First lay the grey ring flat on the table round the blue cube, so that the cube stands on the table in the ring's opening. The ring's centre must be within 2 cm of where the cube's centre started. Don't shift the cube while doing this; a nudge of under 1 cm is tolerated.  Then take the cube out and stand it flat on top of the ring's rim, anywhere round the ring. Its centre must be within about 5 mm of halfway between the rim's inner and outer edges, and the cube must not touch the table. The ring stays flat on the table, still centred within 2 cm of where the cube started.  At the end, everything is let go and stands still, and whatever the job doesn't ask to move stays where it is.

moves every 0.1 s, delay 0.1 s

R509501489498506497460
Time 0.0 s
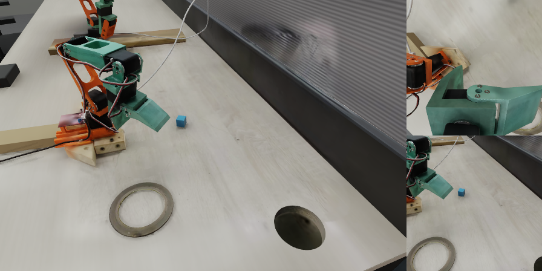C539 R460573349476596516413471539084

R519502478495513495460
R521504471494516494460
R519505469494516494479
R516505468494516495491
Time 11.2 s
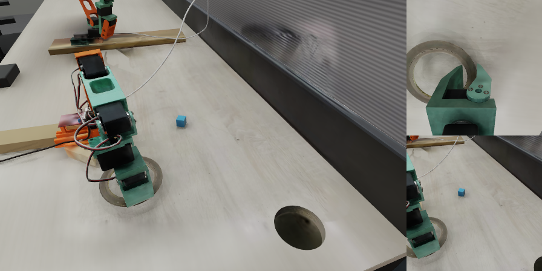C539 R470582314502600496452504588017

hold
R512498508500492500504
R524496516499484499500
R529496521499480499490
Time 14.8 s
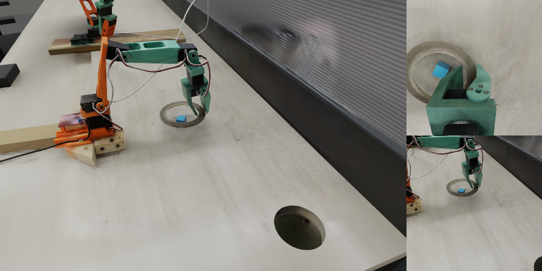C539 R494580376509600503405510470017

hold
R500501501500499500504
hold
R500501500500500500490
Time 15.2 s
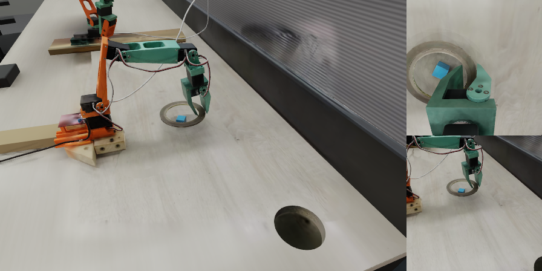C539 R494580376510599503405510469017

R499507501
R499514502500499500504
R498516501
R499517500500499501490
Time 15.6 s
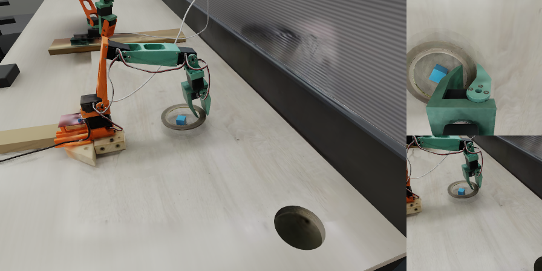C539 R494583377512599504406512468017

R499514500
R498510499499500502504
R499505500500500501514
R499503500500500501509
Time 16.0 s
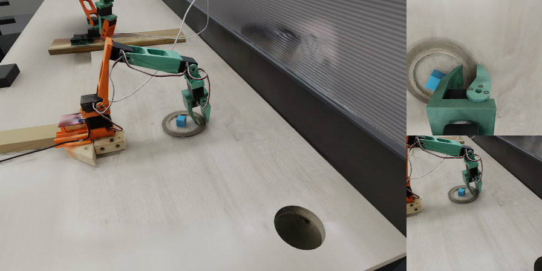C539 R494588377511599504406512468018

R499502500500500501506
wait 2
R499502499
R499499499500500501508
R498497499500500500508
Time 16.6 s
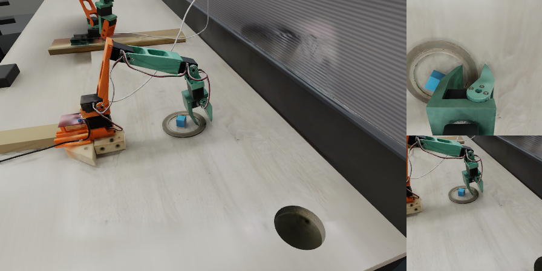C539 R494588377511599504406512468027

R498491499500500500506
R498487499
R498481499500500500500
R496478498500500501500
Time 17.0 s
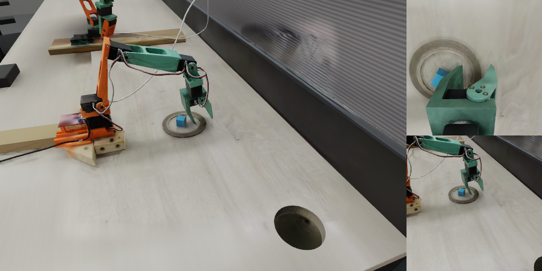C539 R493586376508600503406508468033

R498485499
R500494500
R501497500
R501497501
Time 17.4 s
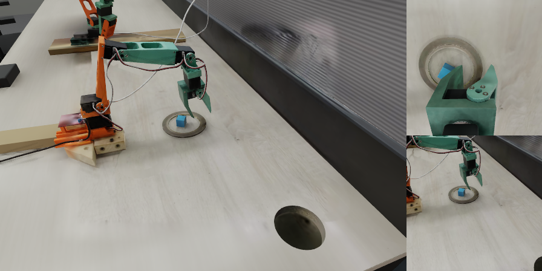C539 R492582376507600502406507468033

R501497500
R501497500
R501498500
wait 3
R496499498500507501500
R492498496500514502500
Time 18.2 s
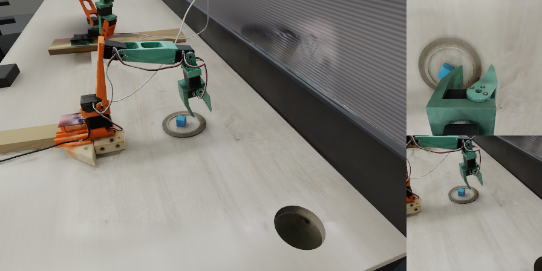C539 R492581376508600503405509469033

R489499496500516503500
R488501496500515504500
R488501496500515504500
R488502496499515504500
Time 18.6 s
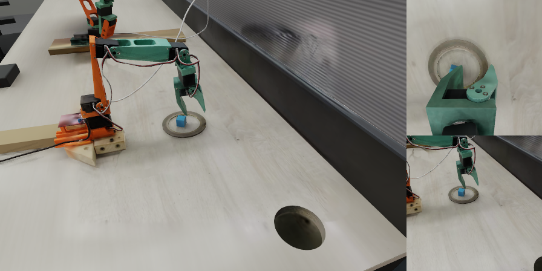C539 R489580374507600502401507491033

R488503496499515504500
R488503496499515504500
R489504496499515503500
R489506496499515503500
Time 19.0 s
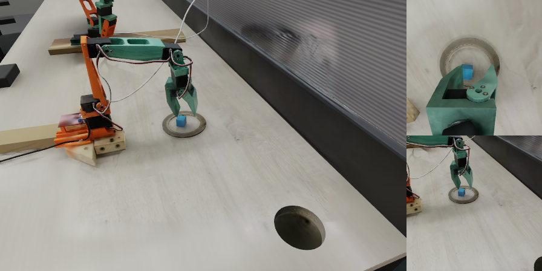C539 R484580373502600501401502514033

R493510498499509502500
R498512500
R500513500
R500513499
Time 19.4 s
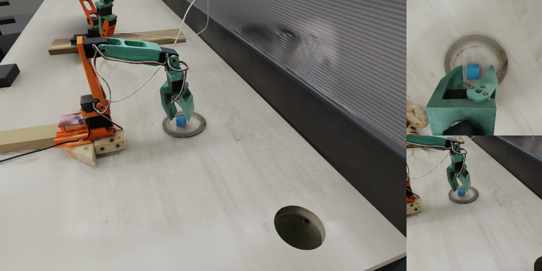C539 R482583372501600501403501524033

R499511499499500502491
R499508499499500502491
R499505499499500501479
R498504499500500501483
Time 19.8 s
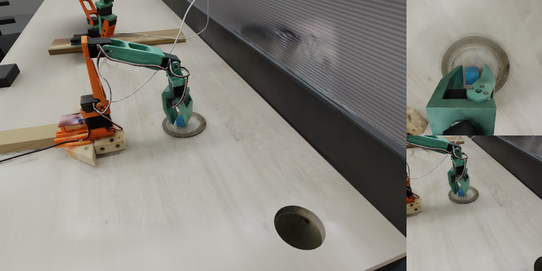C539 R483586372501600500403500524024

R498504499500501501489
R499503499499501501492
R499503499499500502493
R498503499499500501493
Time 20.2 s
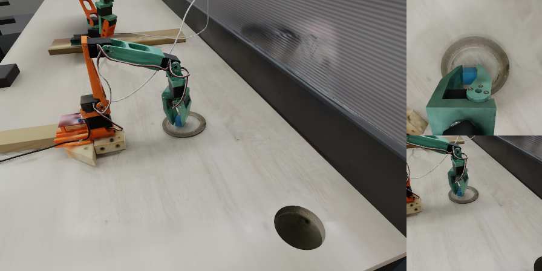C539 R483586372501600501403501524018

R499500499
R499497499
R499491499
R500485500
R501488500
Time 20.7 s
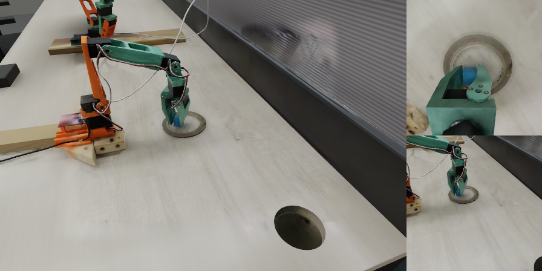C539 R481585372497600499403498524018

R504493501501500497490
R502496501
R502496501
R502497501
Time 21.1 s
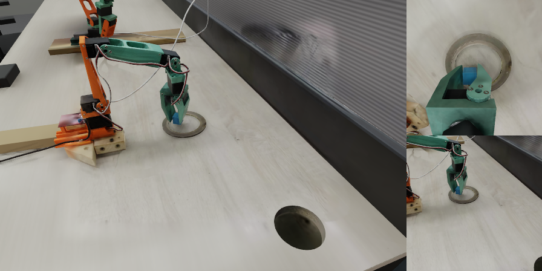C539 R481584372498600499403498524018

R502497500
R502497500
R501498501
hold
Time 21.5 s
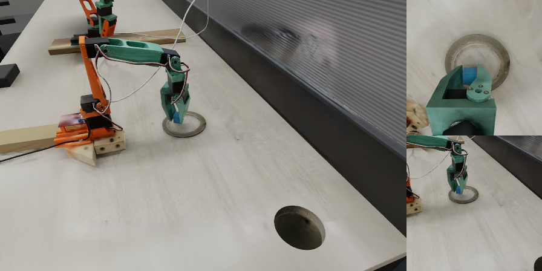C539 R482583372498600500403499524018

hold
hold
R492500503
R485500506
R488501505
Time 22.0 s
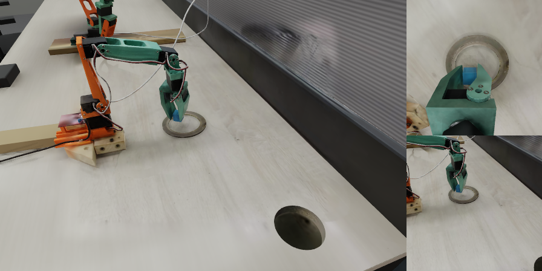C539 R481582373500600500403500525018

R490503503
R489504503
R490504503
R493503503
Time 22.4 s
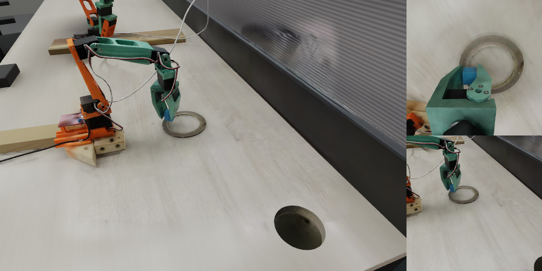C539 R476583374499600499403499525018

R495503502
R497504501
R497505501
R497505502
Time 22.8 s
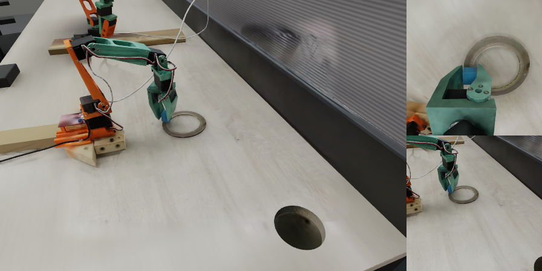C539 R474584374499600499403499525018

R497504501
R498504501
R499505501
R499504500
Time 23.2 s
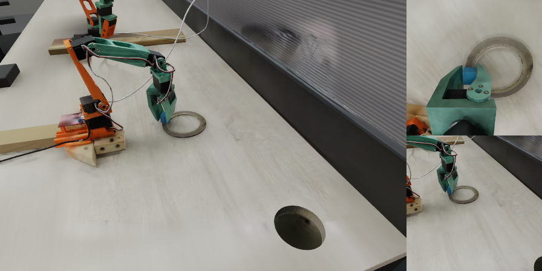C539 R474585375499600500403500525018

R498503500
R498502500
R498503500
R498503500
R498503500
R498502500
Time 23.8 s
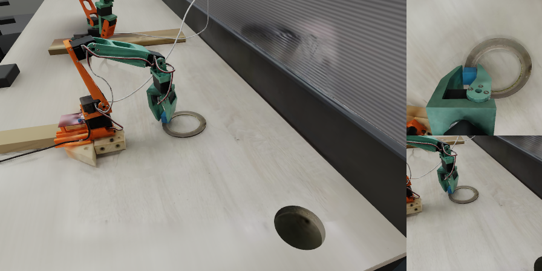C539 R474585375501600500403500525018

R499502500
hold
hold
hold
R499501499500500501514
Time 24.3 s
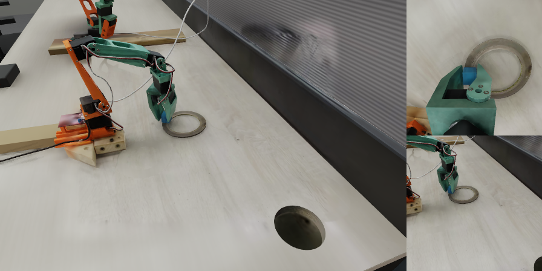C539 R474585375501600501403501525018

R499501500500500501510
R500500499500500501506
R503497501
R502497501
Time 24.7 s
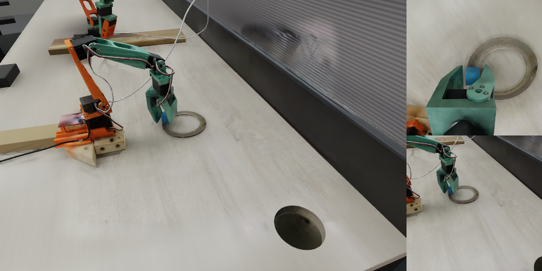C539 R473587375498600499403498524027

R501498500
R499497500500500500513
R498496501500500499513
R498492501500500499509
R498487501
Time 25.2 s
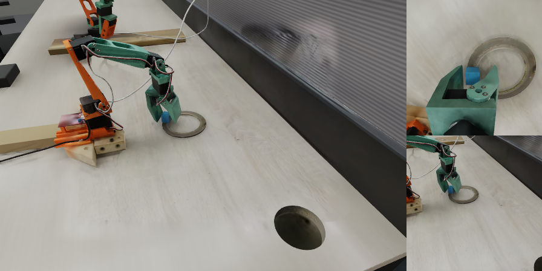C539 R473586375499600499403499524038

R499481501
R500476502
R498471498
R496468494
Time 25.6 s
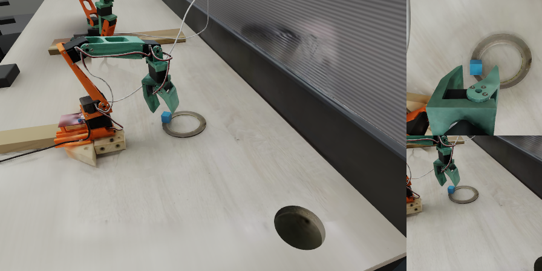C539 R472578375497600498403498524039

R498480496
R500493499
hold
hold
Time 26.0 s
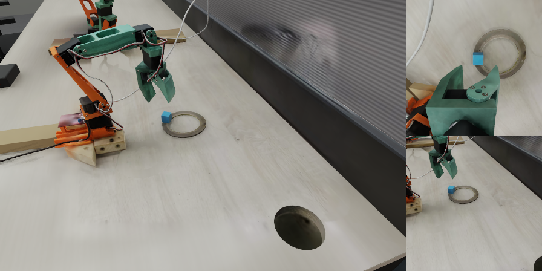C539 R471572374499600499403499524039

hold
hold
hold
hold
hold
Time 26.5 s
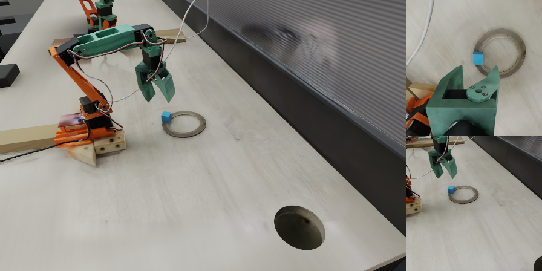C539 R471572374499600499403499524039

hold
hold
hold
hold
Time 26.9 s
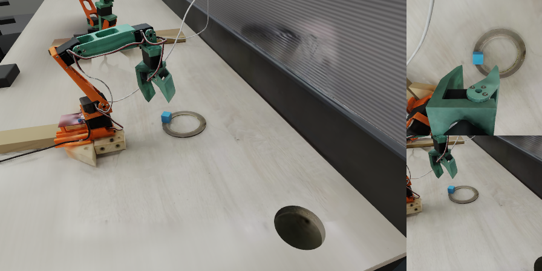C539 R471572374499600499403499524039

hold
hold
hold
hold
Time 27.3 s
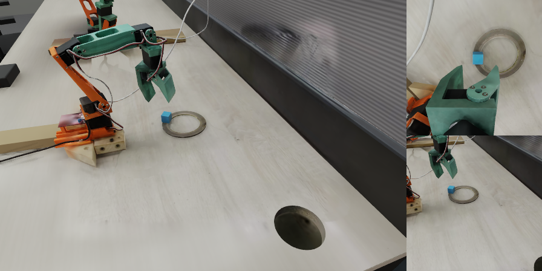C539 R471571374499600499403499524039

hold
hold
hold
hold
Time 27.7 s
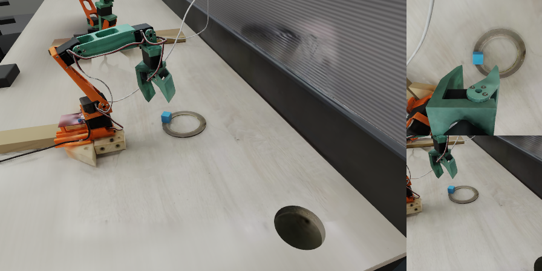C539 R471571374499600499403499524039

done
